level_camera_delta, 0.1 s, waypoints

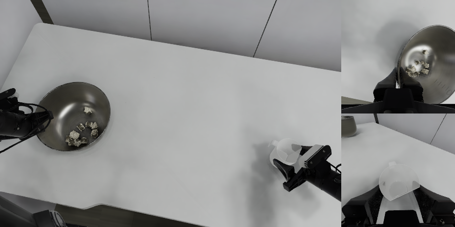R 324 807 253, -50 56 66, 80 0 60, 67. L -368 775 321, 16 95 27, 92 -25 30, 5. Camera 853, 0 90 43, 100 0 0

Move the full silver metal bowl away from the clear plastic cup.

R500506499499501501460 L497498505502498500495
